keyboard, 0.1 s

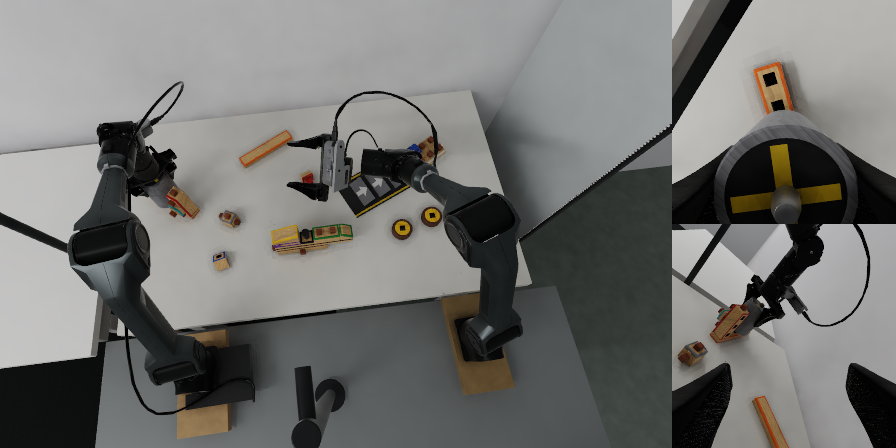R -104 703 419, -98 7 17, 8 -69 72, 88. L -457 809 432, -15 99 7, 71 6 71, 70. Camera 908, -2 93 37, 100 2 0

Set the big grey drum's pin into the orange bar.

L> a1 f1 x41
